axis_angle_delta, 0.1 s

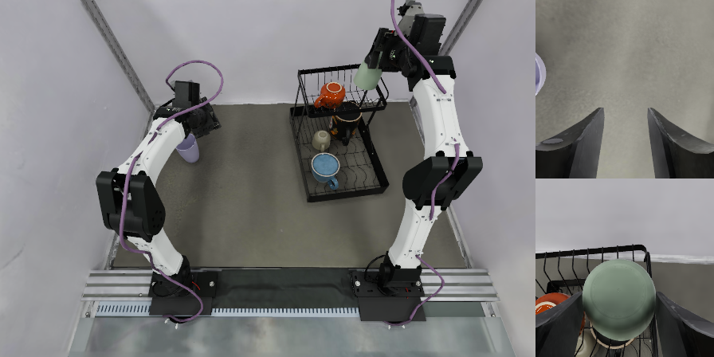R 588 -291 341, 92 14 -38, 9 -99 -14, 60. L 472 234 185, 70 -4 -71, 27 -91 31, 38. Camera -111 21 859, 49 3 -87, 0 -100 -3

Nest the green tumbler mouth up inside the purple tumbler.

right position: -3.1 3.9 5.7; rotation: 0.93 -0.36 0.09 9.8; gripper: 4.6
left position: -1.0 -3.4 3.2; rotation: -0.84 -0.54 0.08 12.9; gripper: 3.9
